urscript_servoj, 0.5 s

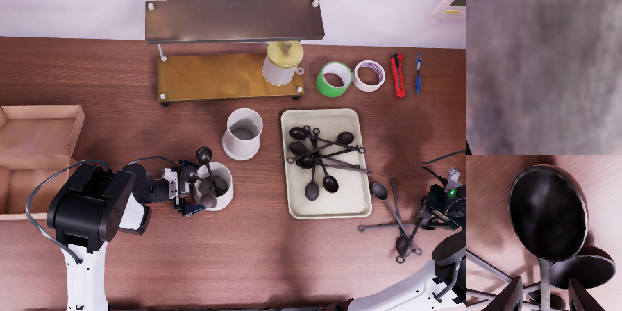R joints -49 130 100 -74 4 -12, 240 -531 37, -22 15 -96, -59 -81 0, 34. L joints -13 138 38 89 73 11, 313 16 51, 8 -100 -5, -100 -8 0, 84. Camera 150 2 864, 29 -5 -96, -1 -100 5
servoj([-0.8492, 2.2766, 1.7370, -1.2919, 0.0617, -0.2069]) # right
rq_move(163) # right
servoj([-0.2273, 2.4035, 0.6659, 1.5455, 1.2742, 0.1864]) # left
rq_move(27) # left

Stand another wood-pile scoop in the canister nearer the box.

servoj([-0.8477, 2.2757, 1.7045, -1.2739, 0.0615, -0.2103]) # right
rq_move(164) # right
rq_move(64) # left
